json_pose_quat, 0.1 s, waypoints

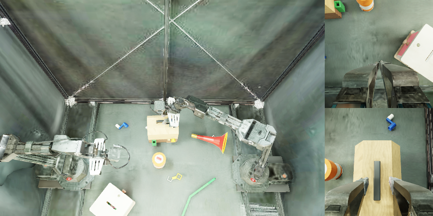R 231 8 198, -3 51 -86, 100 6 1, 34. L 1 255 237, -1 -30 -96, -100 0 1, 0. Camera -229 12 1245, 45 0 -89, 2 -100 1
{"right": {"position": [0.231, 0.008, 0.198], "rotation": [0.191, -0.659, -0.704, -0.182], "gripper": 0.034}, "left": {"position": [0.001, 0.255, 0.237], "rotation": [0.109, 0.699, -0.700, 0.103], "gripper": 0.000}}

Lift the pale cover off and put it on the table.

{"right": {"position": [0.229, 0.010, 0.187], "rotation": [0.189, -0.658, -0.708, -0.175]}, "left": {"position": [0.002, 0.254, 0.237], "rotation": [0.106, 0.698, -0.701, 0.103]}}
